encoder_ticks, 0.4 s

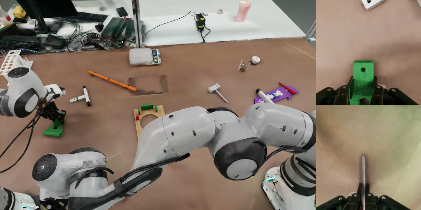R joints 77 69 22 -48 -24 111 -45, 34 256 14, 3 -3 -100, 62 78 -1, 7. L joints -16 10 3 -156 4 170 -3, 408 440 17, 6 -2 -100, -23 -97 1, 34. Camera -202 3 857, 62 -6 -79, -10 -99 0
2921,2834,2293,1505,1772,3315,1534,7,1869,2165,2085,274,2090,3979,2018,34

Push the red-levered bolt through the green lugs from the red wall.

2915,2823,2295,1480,1772,3331,1538,0,1869,2165,2085,274,2090,3979,2018,0
